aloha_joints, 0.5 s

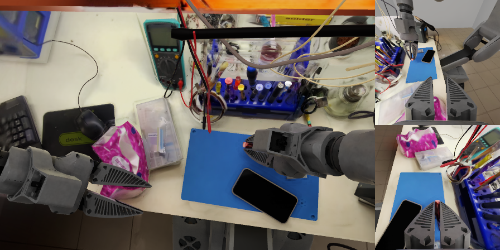R joints -28 -35 -66 -102 13 -58 53, 534 31 46, 14 44 -89, 99 -10 11, 14. L joints -14 87 115 -96 -41 -13 -78, 390 257 151, -12 -68 -72, -98 18 0, 44. Camera 434 102 660, 22 14 -97, 12 -99 -12
[-0.238, 1.527, 2.013, -1.672, -0.710, -0.228, -1.366, 0.37, -0.489, -0.613, -1.149, -1.789, 0.218, -1.011, 0.932, 0.11]

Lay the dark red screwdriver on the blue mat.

[-0.238, 1.527, 2.013, -1.672, -0.710, -0.228, -1.367, 0.37, -0.515, -0.592, -1.164, -1.737, 0.206, -0.973, 0.909, 0.23]
